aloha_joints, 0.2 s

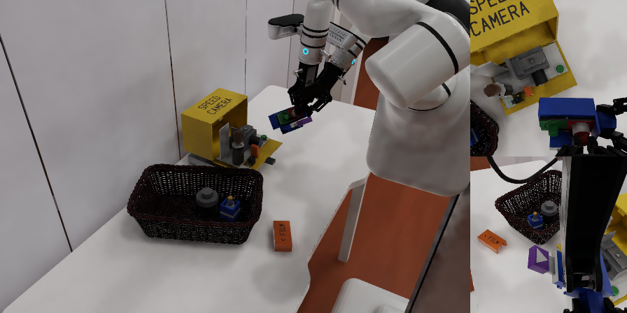R joints 74 45 -28 121 -78 -24 -27, 291 -154 186, 34 55 -77, 90 -44 9, 28. L joints -125 -99 -11 -56 55 -66 -50, 284 -108 211, 8 -5 -100, -44 -90 1, 12. Camera -50 783 731, 42 -70 -58, -86 -51 0
[-2.176, -1.721, -0.198, -0.973, 0.952, -1.148, -0.873, 0.20, 1.285, 0.784, -0.497, 2.119, -1.353, -0.423, -0.474, 0.45]

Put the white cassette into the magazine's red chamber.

[-2.169, -1.746, -0.196, -0.932, 0.953, -1.155, -0.852, 0.00, 1.285, 0.784, -0.497, 2.119, -1.353, -0.423, -0.474, 0.00]
